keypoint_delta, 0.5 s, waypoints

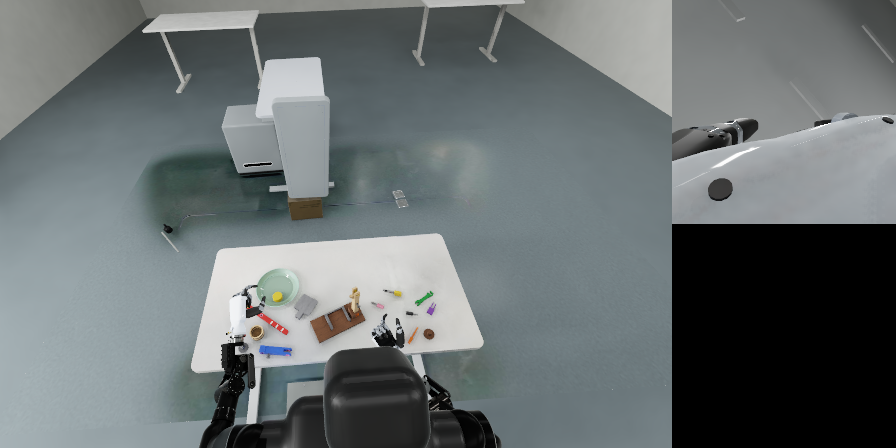R 189 1076 442, 25 -56 79, -69 47 55, 41, tips -27 113 187, -31 176 207, -38 125 157, -59 130 148, -79 136 140. L -313 1001 515, 66 15 74, -55 -58 60, 43, tips 9 109 197, 11 186 203, 23 127 151, 45 133 146, 66 138 140. Camera 1238, -2 76 65, 100 2 0

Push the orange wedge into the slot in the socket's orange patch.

R484492471579614504576582504t500500500i500499500 L500500500503502497498497503t500499500i500501500
